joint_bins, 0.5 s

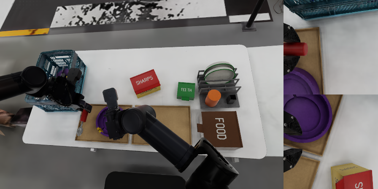R joints -26 -18 52 -98 -89 51 -70, 382 14 71, 37 11 -92, 27 -96 -1, 28. L joints -84 39 -117 -78 138 42 40, 426 220 66, 1 0 -100, -13 -99 0, 27. Camera 143 -205 858, 41 16 -90, 4 -99 -16

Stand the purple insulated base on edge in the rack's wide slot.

124 125 136 129 127 120 129 73 128 128 128 128 128 128 128 0
